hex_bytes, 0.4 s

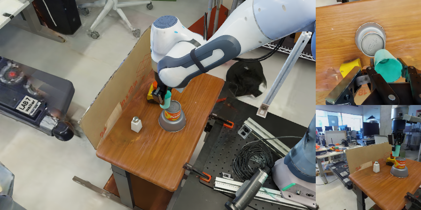R 28 844 644, 2 100 -3, -53 -1 -85, 49. Camera 1013, 0 81 59, 100 0 0

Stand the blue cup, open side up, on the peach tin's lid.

8E777B81E8157FD7CEE6F
